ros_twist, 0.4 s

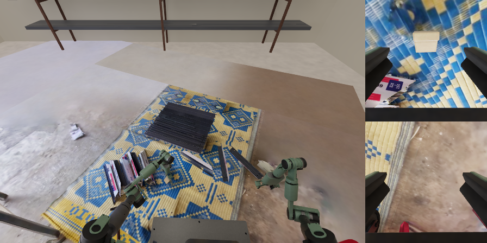R 414 -457 309, 1 0 -100, -2 -100 0, 75. L 578 249 115, 0 -1 -100, -78 -63 1, 74. Camera -43 76 1418, 70 3 -72, 4 -100 -1

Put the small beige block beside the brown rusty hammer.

right_twist: {linear: {x: 0.000, y: 0.000, z: 0.000}, angular: {x: 0.00, y: 0.00, z: 0.00}}
right_gripper: {position: 0.075}
left_twist: {linear: {x: 0.006, y: 0.013, z: -0.056}, angular: {x: 0.00, y: 0.00, z: 0.00}}
left_gripper: {position: 0.075}
